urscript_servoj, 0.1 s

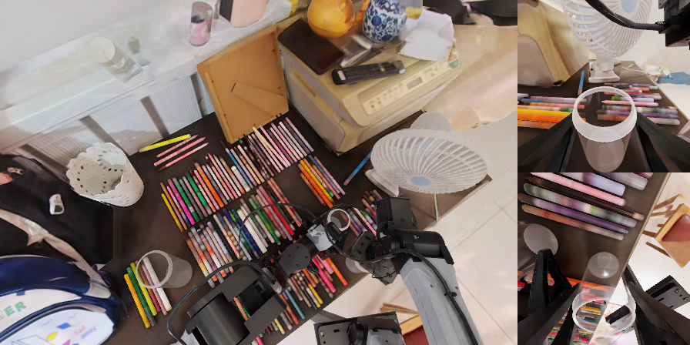R joints -12 69 44 -65 0 35, 170 -266 73, 0 1 -100, -74 -68 -1, 58. L joints -59 132 50 76 0 0, 273 -225 53, 51 -85 -11, -86 -51 -1, 74. Camera 144 -2 793, 38 -5 -93, -14 -99 0
servoj([-0.2094, 1.2023, 0.7664, -1.1321, -0.0022, 0.6191]) # right
rq_move(104) # right
servoj([-1.0265, 2.3002, 0.8709, 1.3188, 0.0013, 0.0043]) # left
rq_move(64) # left

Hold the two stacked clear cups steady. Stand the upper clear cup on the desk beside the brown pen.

servoj([-0.2095, 1.2157, 0.7320, -1.0852, -0.0027, 0.6189]) # right
rq_move(109) # right
servoj([-1.0256, 2.2985, 0.8664, 1.3354, 0.0026, 0.0010]) # left
rq_move(61) # left
